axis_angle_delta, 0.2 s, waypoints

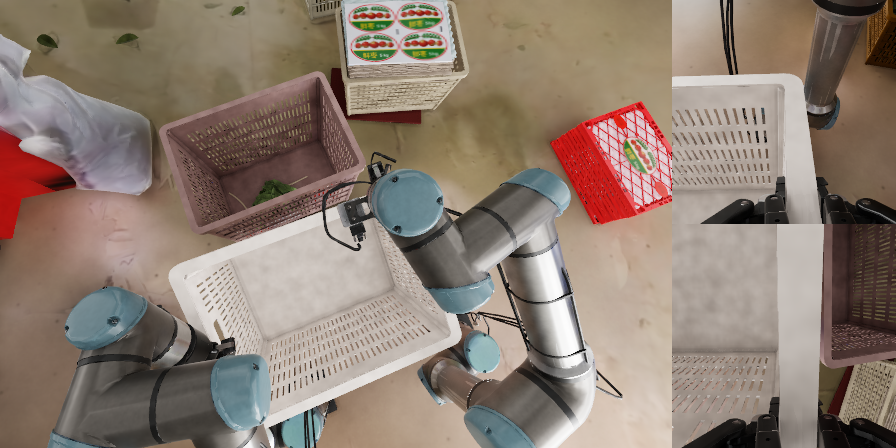R 494 -89 583, 28 -18 -94, 96 0 28, 27. L 281 349 536, -44 0 -90, 0 100 0, 27. Camera 354 81 1186, 19 -9 -98, -35 -94 2

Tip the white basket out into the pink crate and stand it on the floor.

right position: 0.1 -0.1 -2.0; rotation: -0.22 0.95 0.24 2.1; gripper: 0.0
left position: -0.3 -0.1 -1.3; rotation: 0.06 0.96 0.29 1.7; gripper: 0.0
